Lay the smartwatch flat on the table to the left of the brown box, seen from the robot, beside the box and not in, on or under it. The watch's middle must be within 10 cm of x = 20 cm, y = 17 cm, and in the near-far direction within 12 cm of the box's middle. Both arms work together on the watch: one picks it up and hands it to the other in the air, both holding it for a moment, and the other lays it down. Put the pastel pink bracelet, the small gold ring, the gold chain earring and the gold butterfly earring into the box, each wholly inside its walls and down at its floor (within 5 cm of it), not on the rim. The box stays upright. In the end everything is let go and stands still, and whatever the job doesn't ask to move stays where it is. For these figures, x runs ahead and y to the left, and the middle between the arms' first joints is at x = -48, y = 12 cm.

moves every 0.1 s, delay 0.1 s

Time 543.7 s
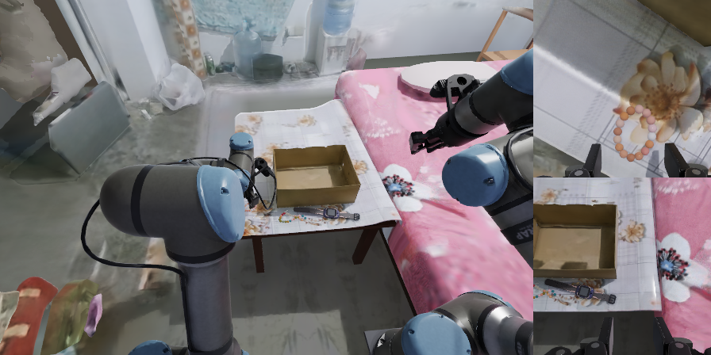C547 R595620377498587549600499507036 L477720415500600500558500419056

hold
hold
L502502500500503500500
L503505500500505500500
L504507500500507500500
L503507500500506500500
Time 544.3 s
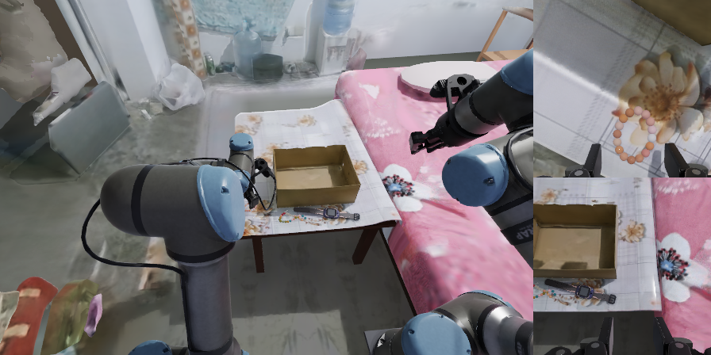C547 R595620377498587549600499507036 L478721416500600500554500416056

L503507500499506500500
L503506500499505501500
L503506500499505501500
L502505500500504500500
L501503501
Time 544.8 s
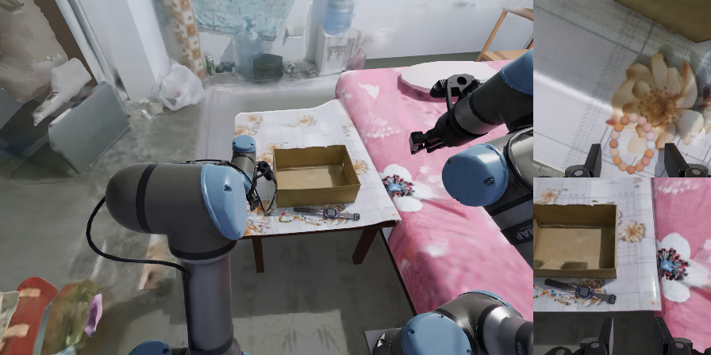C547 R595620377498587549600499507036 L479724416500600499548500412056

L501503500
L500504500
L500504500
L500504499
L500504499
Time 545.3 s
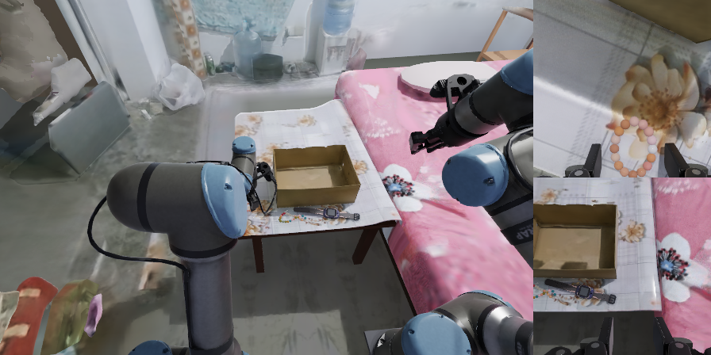C547 R595620377498587549600499507036 L479725416500600500547500412056

L500505499
L500505500
L500504499
L500504499
L500504499
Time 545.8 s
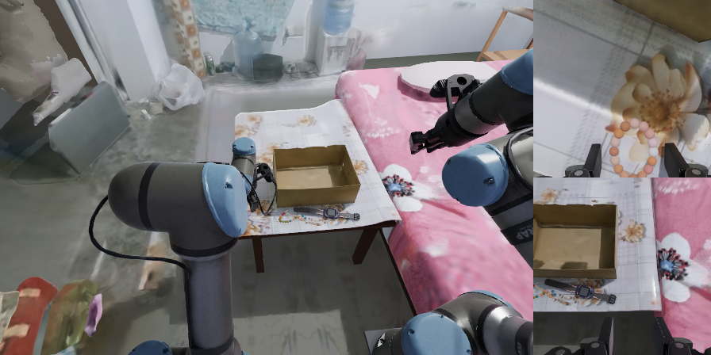C547 R595620377498587549600499507036 L479726416500600500547500412056

L500504500
L500504500
L500504499
L500503499
hold
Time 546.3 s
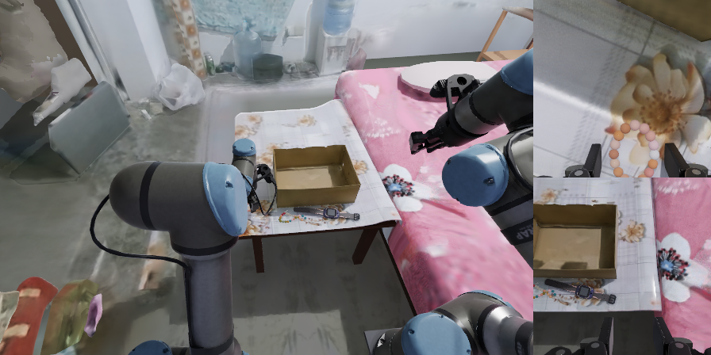C547 R595620377498587549600499507036 L479727416500600500547500412056

hold
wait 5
L500500500500500500460
L500500500500500500460
L500500500500500500460
L500500500500500500460
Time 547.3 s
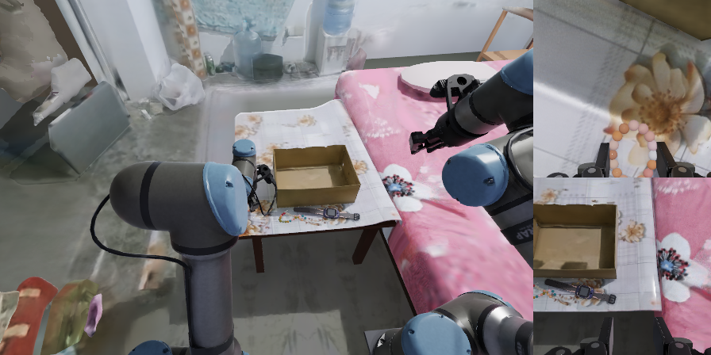C547 R595620377498587549600499507036 L479728416500600500547499412042

L500500500500500500460
L500500500500500500460
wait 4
L500497500
L500495500
L500495500
L500495502
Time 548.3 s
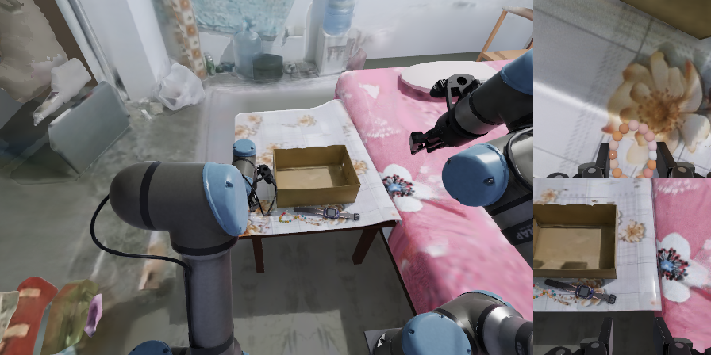C547 R595620377498587549600499507036 L479727415500600499547499412042

L500496502
L500497502
L500497502
L500497502
L500497502
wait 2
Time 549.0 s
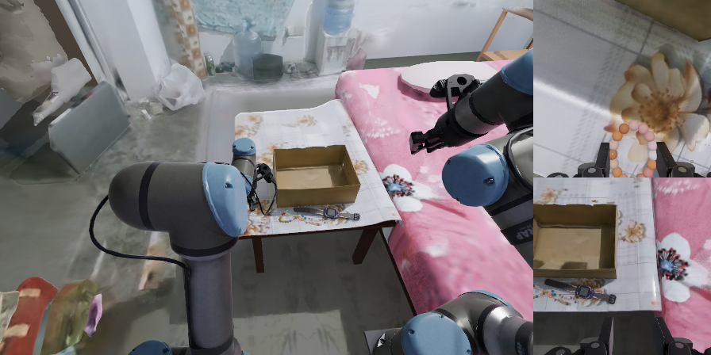C547 R595620377498587549600499507036 L479726416500600499547499412042

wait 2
L504493504
L513475513501500499490
L526449525502500498490
L538423531502500497490
L546405530502500497490
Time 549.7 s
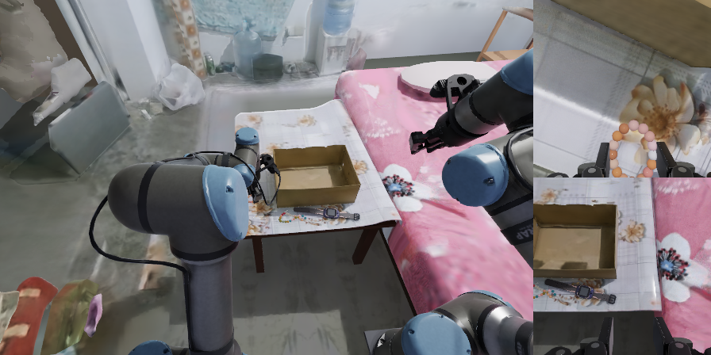C547 R595620377498587549600499507036 L487711423502600501547500412042

L548397521502500496490
L544400511502500496490
L536416502502500497490
L524444499
L511475498
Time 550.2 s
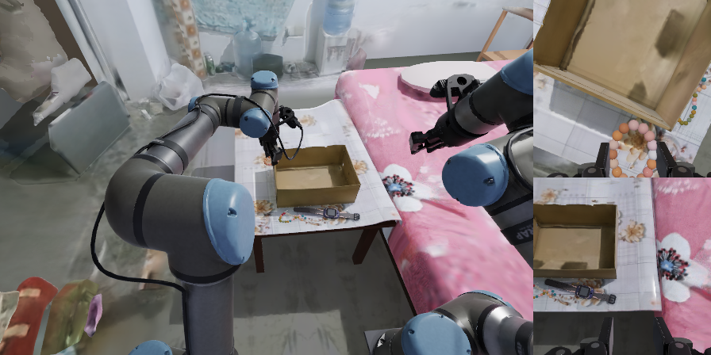C547 R595620377498587549600499507036 L504671428507600504547500412042

L503494500
hold
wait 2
L507512506500501499490
L525542520501501498490
L549583535502500496490
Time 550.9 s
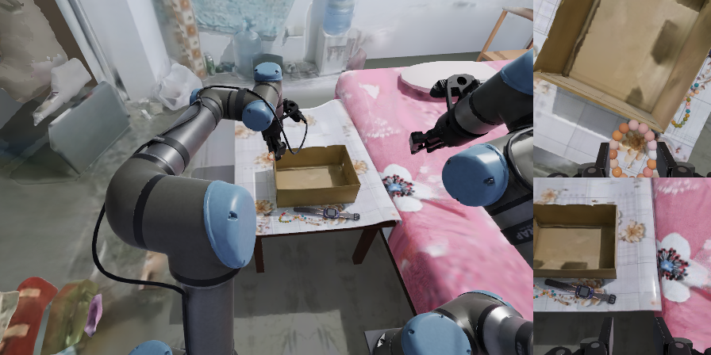C547 R595620377498587549600499507036 L508673430508600505546500411042

L567616540502500495490
L572628532502500495490
L564618519501500496490
L543583508501500497490
L520541502
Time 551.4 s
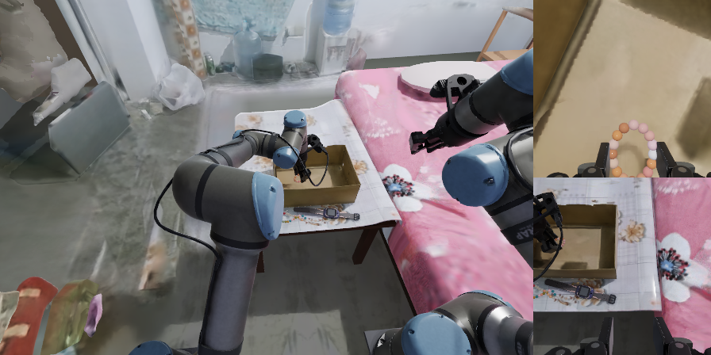C547 R595620377498587549600499507036 L534719443514599508547500411042

L505512500
L500503499
L500503499
L500502499
hold
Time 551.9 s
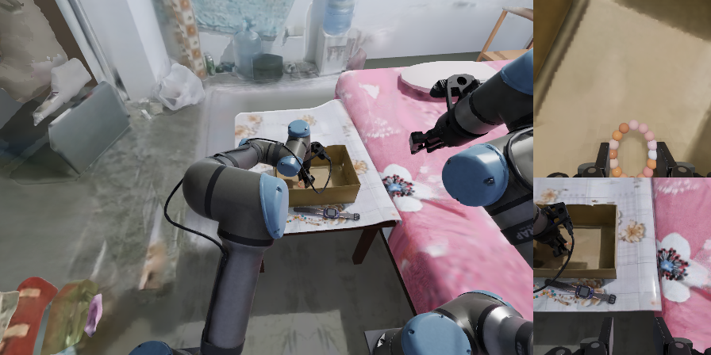C547 R595620377498587549600499507036 L537725443515598508546500411042

hold
hold
L500499500500500500540
L500497500500500500540
L500497500500500500540
L500497500500500500538
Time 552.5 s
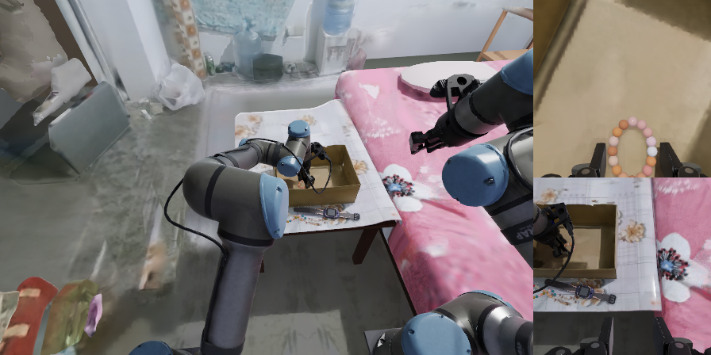C547 R595620377498587549600499507036 L537725443515599507546500411055

L501497501501500500525
L501497501501500500513
L500497502
L499497501
L499497501
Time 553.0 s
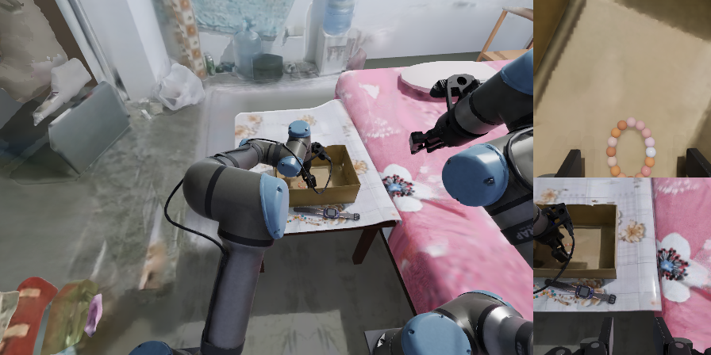C547 R595620377498587549600499507036 L537725443515599508546500411086

L500498501
hold
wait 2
L498485501
L492447500
L483402496
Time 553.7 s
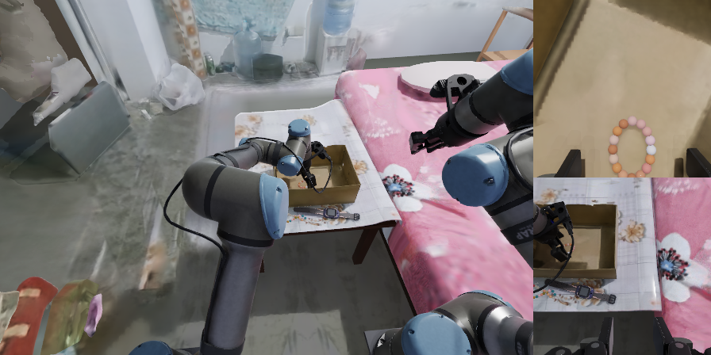C547 R595620377498587549600499507036 L536722443515599508546500411087

L477372489
L475377482
L482412483
L491458490
L498489497
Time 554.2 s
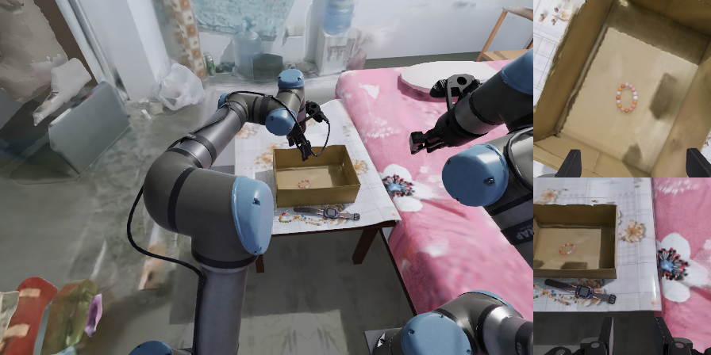C547 R595620377498587549600499507036 L527676438515599508546500411087

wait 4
R499501501500501500500
R497505506499503502500
R494512512498507504500
R490521518497511506500
R487528522496515507500
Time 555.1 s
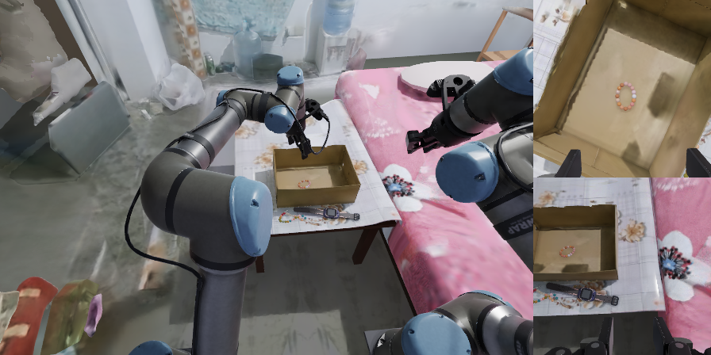C547 R593623380498588547600503499036 L527674437515598508546500411087

R485534526495518508500
R484540529495521509500
R482546529494524510500
R481550528494525511500
R481553527493526511500
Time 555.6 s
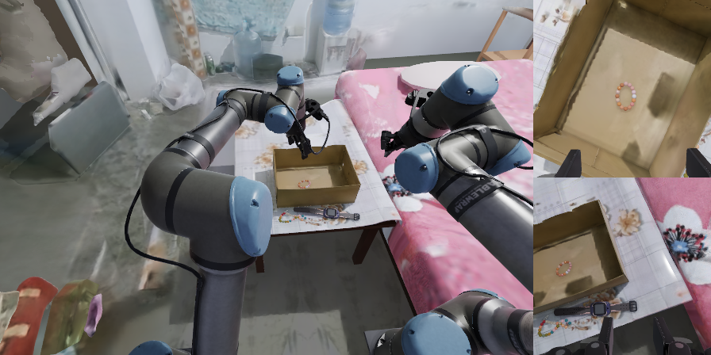C547 R586641393499592540593516466036 L527674437515598508546500411087

R482557525494527510500
R483559522493528510500
R485559518494528509500
R486557514494527509500
R488555511494526507500
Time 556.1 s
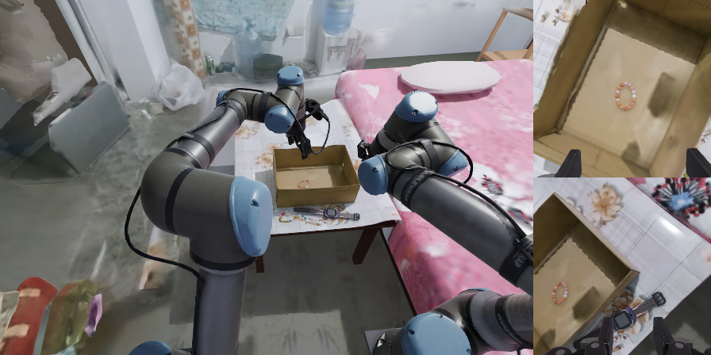C547 R579667402500595531567523429036 L527674437515598508546500411087

R490552508494524507500
R491547505495522506500
R493541503496519505500
R495533501497516503500
R496525501497512502500
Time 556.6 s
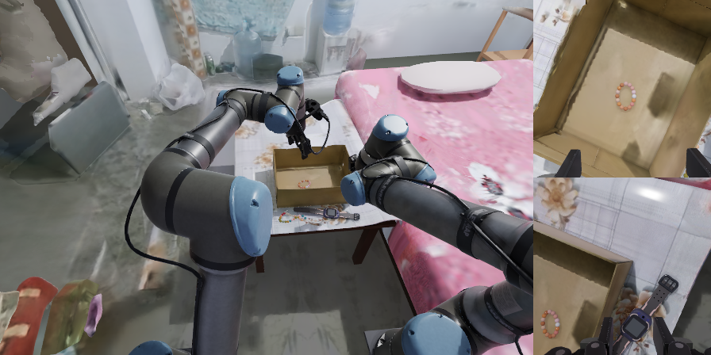C547 R575687405501597524537522410036 L527674437515598508546500411087

R497516500498507501500
R499507500499503501500
hold
hold
hold
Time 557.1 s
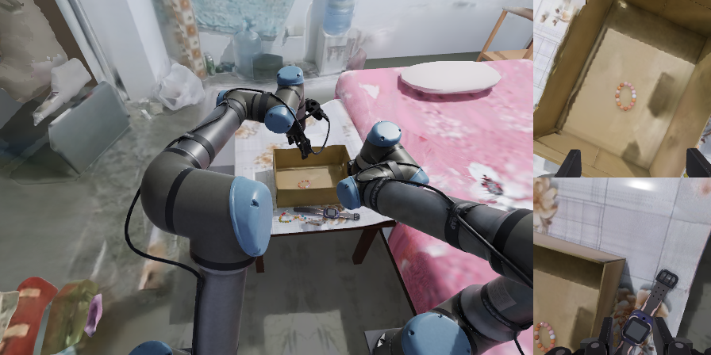C547 R574691405501598522531521407036 L527674437515598508546500411087

hold
R500504500500502500500
R498515500499507501500
R496530499497514503500
R495543497496520504500
R495550495495524504500
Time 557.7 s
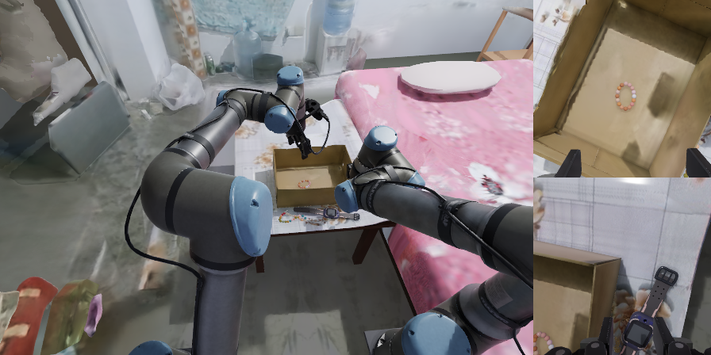C547 R573700405501598520517519403036 L527674437515598508546500411087

R496552492495526503500
R497549491495524503500
R498540491496520503500
R499527494497513502500
R499512497498506501500
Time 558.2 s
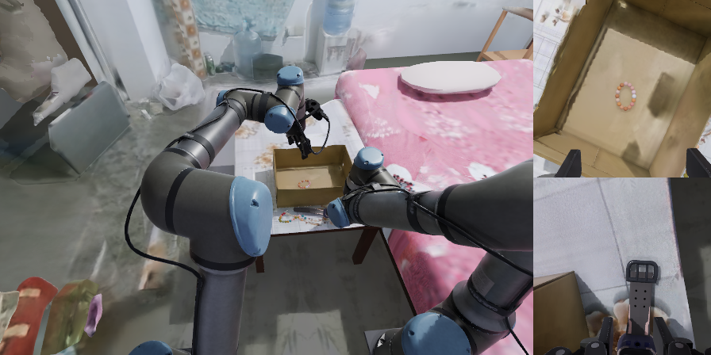C547 R572718402502599513484513402036 L527674437515598508546500411087

R500504499
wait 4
R501502499
R502504499
R503506499
R503506499
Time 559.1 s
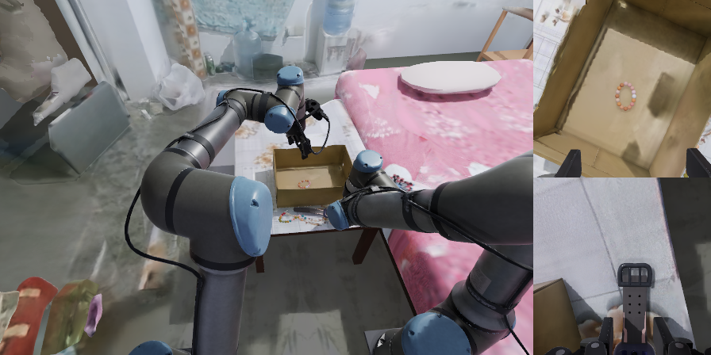C547 R573721401502599512481512402036 L527674437515598508546500411087

R502505499
R502504499
R502504499
R501504499
R500504499
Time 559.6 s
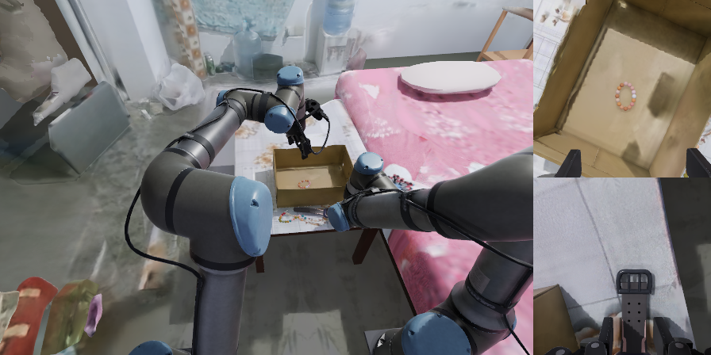C547 R573723401502599512481512402036 L527674437515598508546500411087

R500504500
R500503500
R500503500
R500503500
R500503500
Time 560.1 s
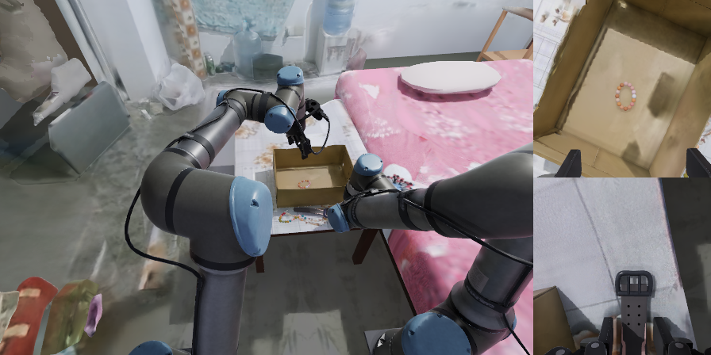C547 R573724401502599512481512402036 L527674437515598508546500411087

R500503500
R501503500
R501504500
R501504500
R500503500
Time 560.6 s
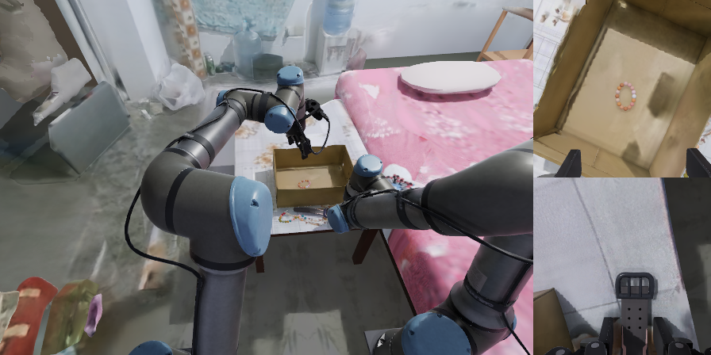C547 R574725401502599512481512402036 L527674437515598508546500411087

R500502499
hold
hold
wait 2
R500501500500500500463
R500501500500500500463
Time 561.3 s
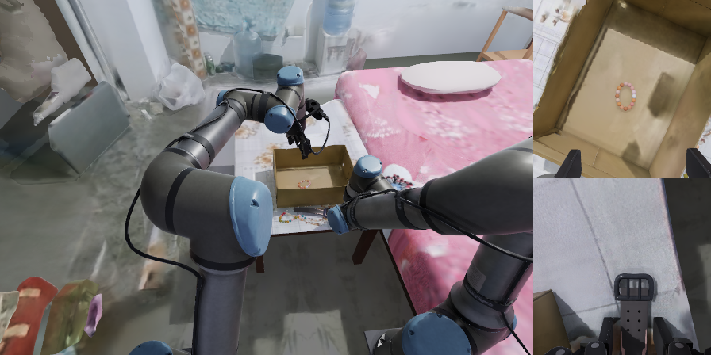C547 R574726401502599512481512402036 L527674437515598508546500411087

R500501500500500500465
R500500500500500500478
R500500500500500500478
R500500500500500500478
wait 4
R500497500
R500495499
R500495500
R499497501
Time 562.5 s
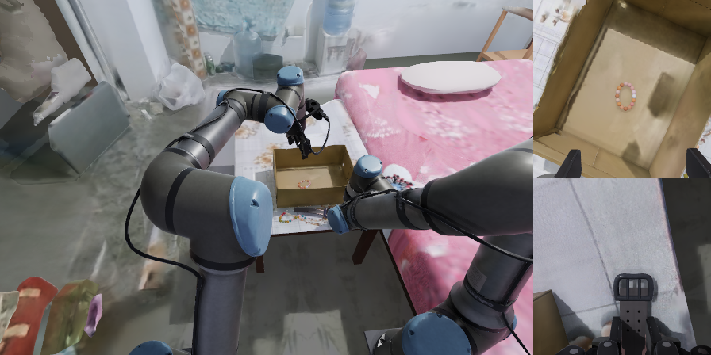C547 R574725400502599511481512402022 L527674437515598508546500411087

hold
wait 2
R494491500501499500490
R479470497501497500490
R463445490500496500490
R455428483500495500490
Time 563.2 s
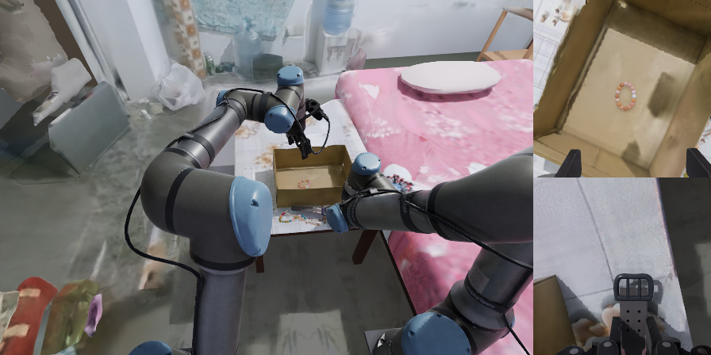C547 R567716399502599512484512402022 L527674437515598508546500411087

R460430478500495500490
R473449481501496500490
R488475490
R497493497
hold
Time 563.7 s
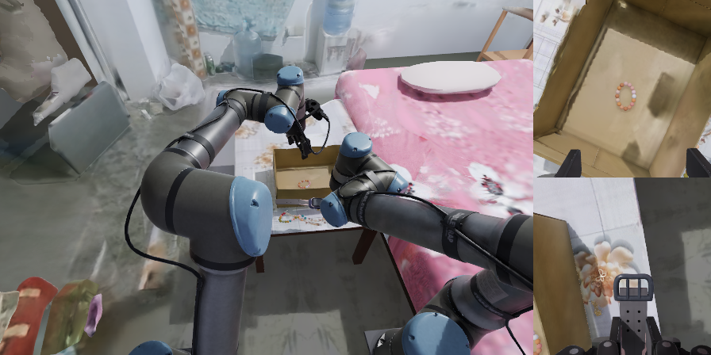C547 R556697393501599512489512401022 L527674437515598508546500411087

hold
hold
L500500500500500500460
L500499500500500500460
L500499500500500500460
L500499500500500500467
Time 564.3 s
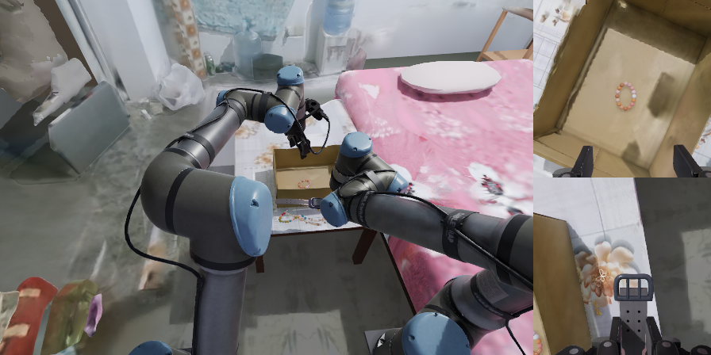C547 R556697393501599512489512401022 L527674437515599508546500411062

L500499501500500500482
L500499501500500500490
hold
hold
hold
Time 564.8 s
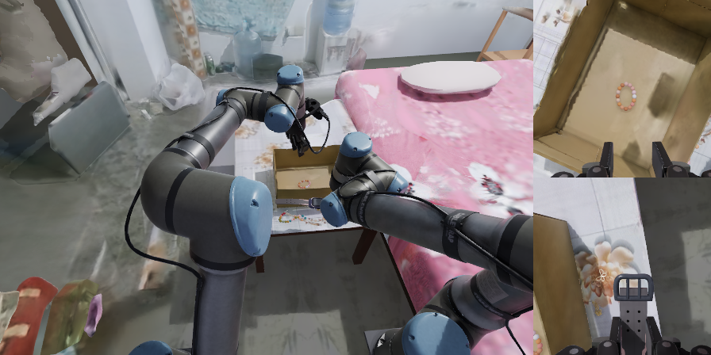C547 R556697393501599512489512401022 L527674437515598508546500411036

L499503496499502500500
L497508485499507499500
L494515469499514498500
L491518455500521497500
L488522443501525497500
L487525436501527496500
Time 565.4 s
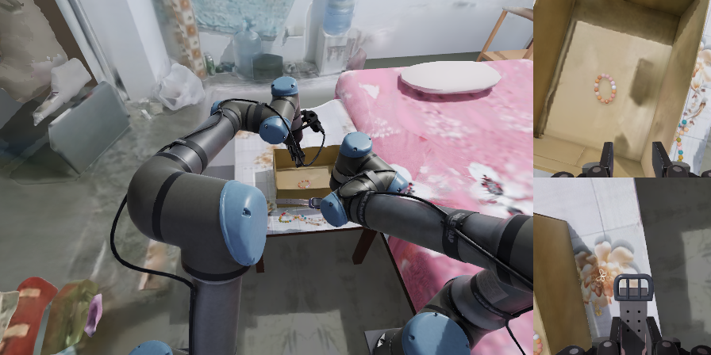C547 R556697393501599512489512401022 L525680426519598504529498404036

L487526434501526495500
L489524438501524495500
L491520448502520496500
L494513465502513498500
L497505484501506499500
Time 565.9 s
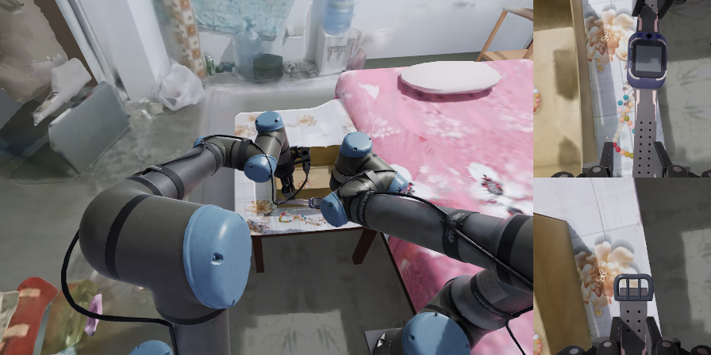C547 R556697393501599512489512401022 L519691399525597497492499400036

L499500497
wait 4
L501502500
L502504500
L502506500
L502507499
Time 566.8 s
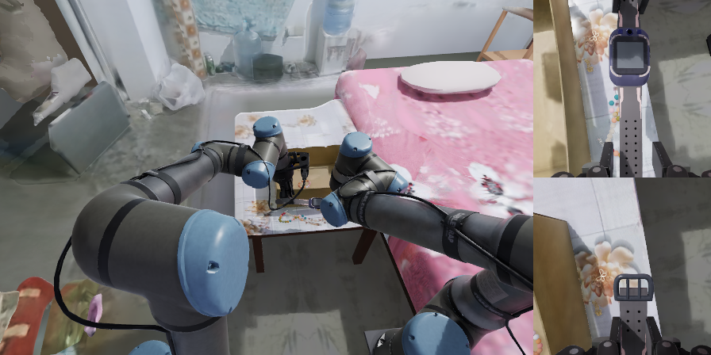C547 R556697393501599512489512401022 L519692397526597498489500401036

L502506499
L502506500
L501506500
L501506499
L501505499
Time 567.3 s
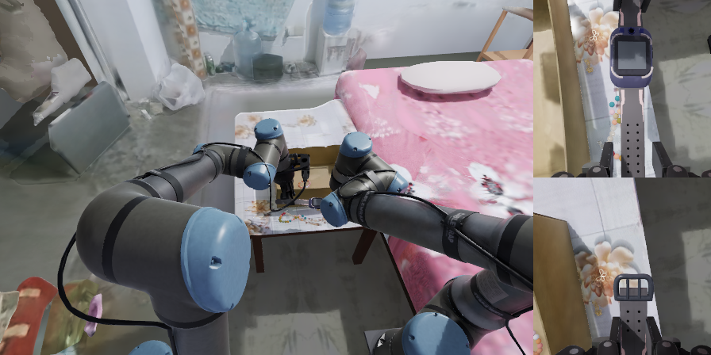C547 R556697393501599512489512401022 L519694397526597497489500401036

L501504499
L501504499
L501504499
L501505499
L501505500
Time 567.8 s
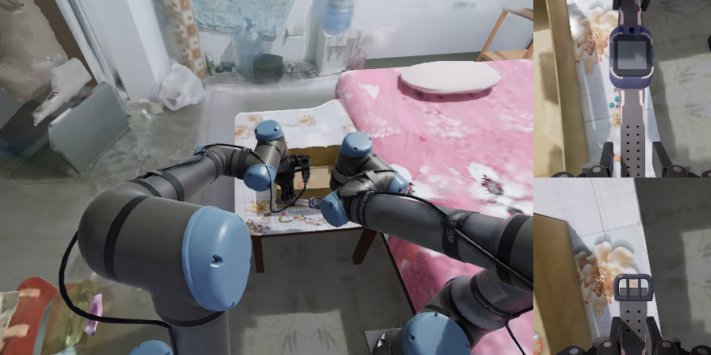C547 R556697393501599512489512401022 L520695397526597497489500401036

L501505499
L501505499
L501504499
L501505500
L501504499499500500463
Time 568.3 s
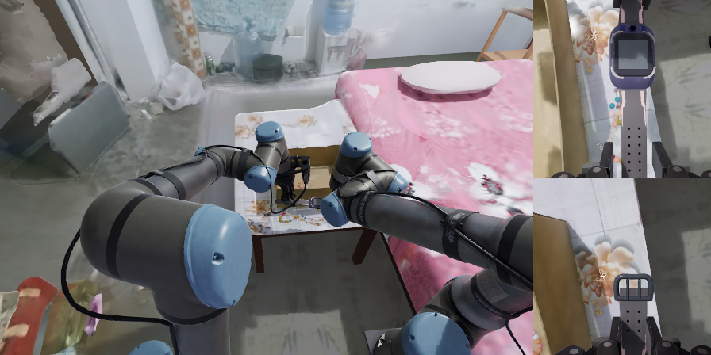C547 R556697393501599512489512401022 L520696397526597497489500401036

L501503499499500500463
L501501499500500500465
L501501500500500500478
L501501500500500500478
L500501499500500500478
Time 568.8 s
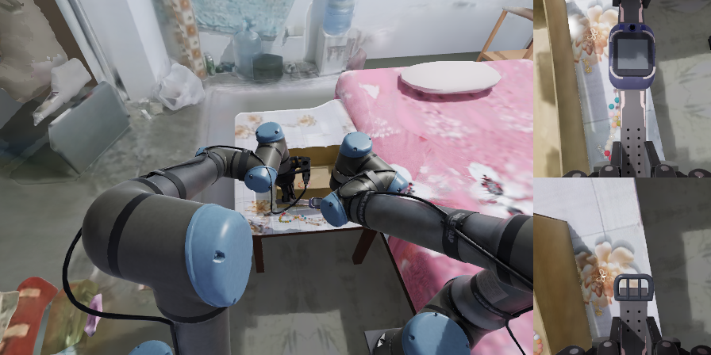C547 R556697393501599512489512401022 L520697397526597497489500401021

hold
hold
hold
hold
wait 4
R500500501500500500528
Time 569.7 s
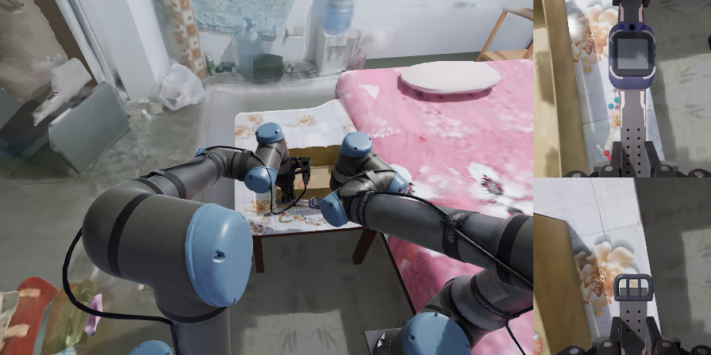C547 R556697393501599512489512401022 L520697397526597497489500401021

R500499501500500500528
R500493501500500500528
R501488500500500499518
R501487500500500500505
R501493500
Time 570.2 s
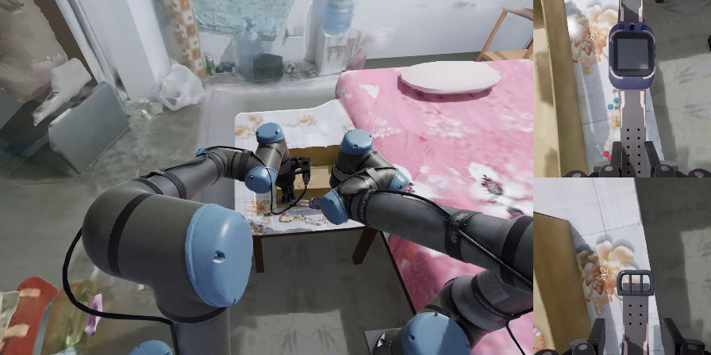C547 R556694393501599512489512401050 L520697397526597497489500401021

hold
hold
hold
R511492503
R540471509
R578443511
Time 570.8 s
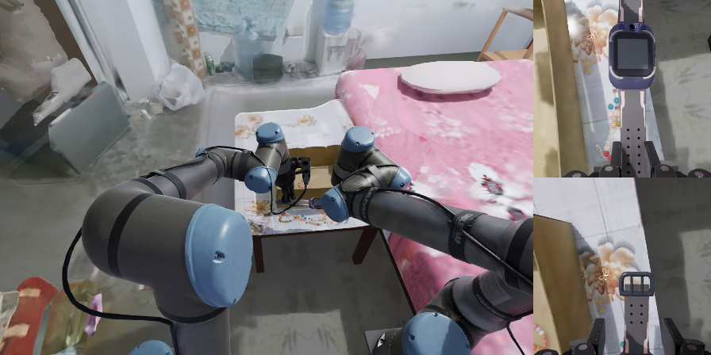C547 R558691393501599512489512401050 L520697397526597497489500401021

R608422502
R617416486
R603425474
R570447475
R532476486
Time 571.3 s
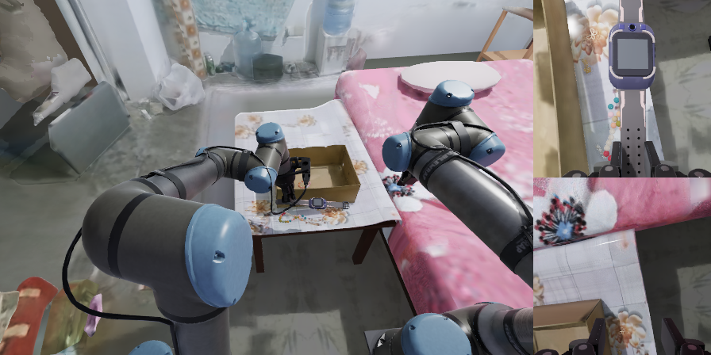C547 R606657388501599512489512401050 L520697397526597497489500401021

R508494496
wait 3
L499499502
L494496506500504501490
L488492512500508501490
L481489517500513502490
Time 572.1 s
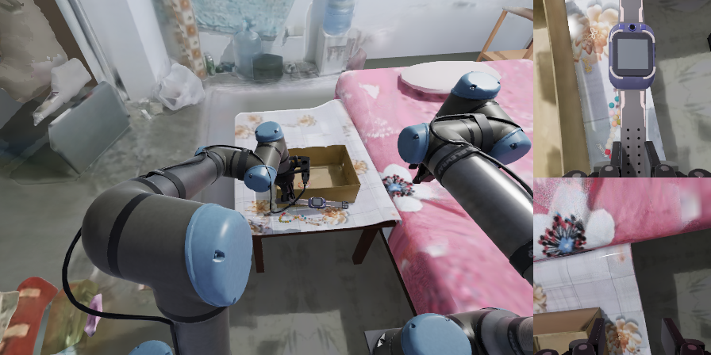C547 R608655387501599512489512401050 L519696398525597497486500401021

L475487521500515501490
L470484523500518502490
L466481524500520501490
L464480523500522501490
L463479522499522500490
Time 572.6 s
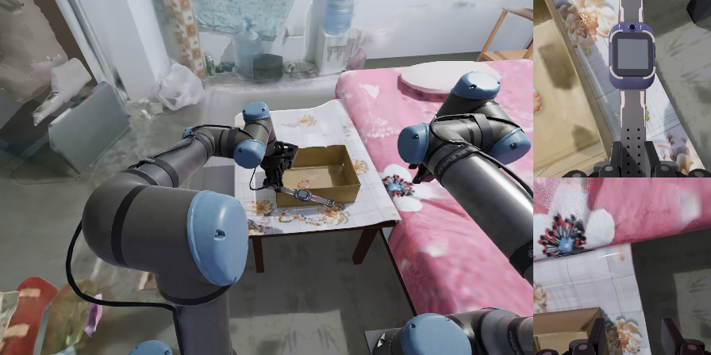C547 R608655387501599512489512401050 L507688408522597491461500408021

L463479520499521500490
L465479517499520499490
L468481514499518499490
L473484511499515499490
L478488508499512499490
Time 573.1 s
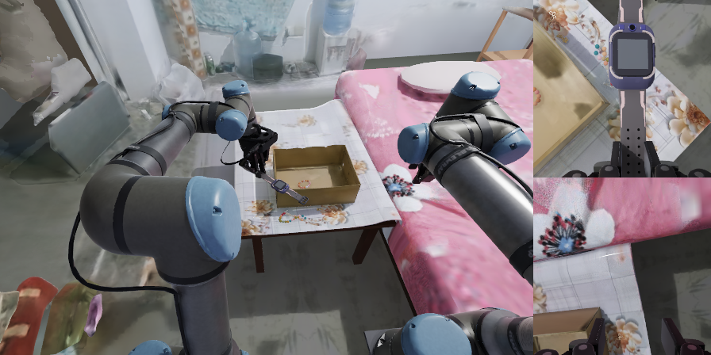C547 R608655387501599512489512401050 L490678416518597483432500426021

L486493504499507499490
L494498502500503500490
hold
hold
hold
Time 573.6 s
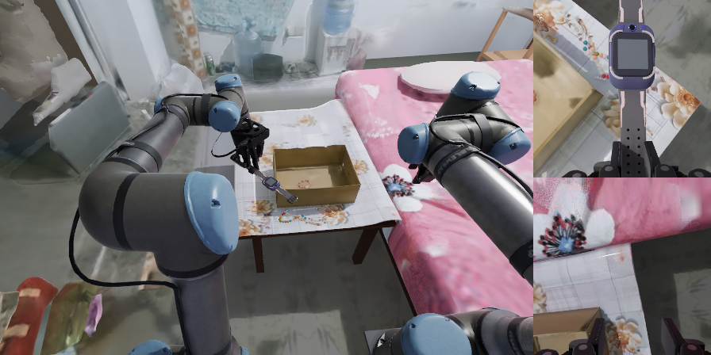C547 R608655387501599512489512401050 L487676417518597482428500431021

hold
L499504506500503500490
L497514524500509500490
L493530548500517500490
L490547567500524501490
L487564576500529501490
